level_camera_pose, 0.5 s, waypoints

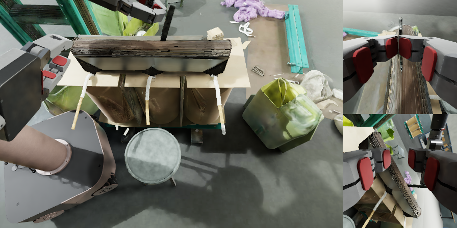R -303 347 371, 1 35 94, 49 -82 30, 40. L -37 400 588, 87 49 -1, -2 0 -100, 6. Camera 1174, -3 89 45, 100 3 0
R424587343501535594549418530040 L491600397587549499498500400006

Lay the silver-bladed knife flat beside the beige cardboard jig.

R424587343501536593550419531040 L491600396587549499498500400044
